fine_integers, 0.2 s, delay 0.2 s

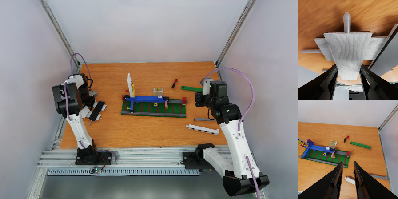R 264 -268 278, 75 11 -65, 14 -99 -1, 23. L 328 409 19, -26 9 -96, -37 -93 1, 46. Camera -173 -9 944, 52 0 -85, 0 -100 0
26374,-26780,27750,-27878,-1945,-12861,2300,32771,40871,1896,-30127,5758,4280,4580

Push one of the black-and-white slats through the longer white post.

26380,-26777,27752,-27879,-1947,-12859,2322,32795,35794,6093,-30730,5061,3155,3470
